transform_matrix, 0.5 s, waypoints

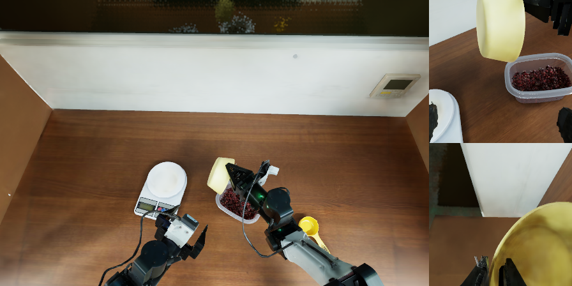R 383 -11 245, 74 67 -2, -2 -1 -100, 6. L 235 95 222, 81 -43 -39, -51 -85 -14, 95. Camera 67 19 941, 50 2 -87, 4 -100 0
right matrix: 0.667 -0.023 0.744 0.383 -0.745 -0.007 0.667 -0.011 -0.010 -1.000 -0.022 0.245; gripper: 0.006
left matrix: 0.268 -0.515 0.814 0.235 -0.309 -0.847 -0.433 0.095 0.912 -0.135 -0.386 0.222; gripper: 0.095

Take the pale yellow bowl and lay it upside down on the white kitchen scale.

right matrix: 0.661 -0.013 0.750 0.388 -0.750 0.009 0.661 -0.006 -0.016 -1.000 -0.004 0.258; gripper: 0.000
left matrix: 0.108 -0.467 0.878 0.274 -0.343 -0.846 -0.408 0.068 0.933 -0.257 -0.251 0.237
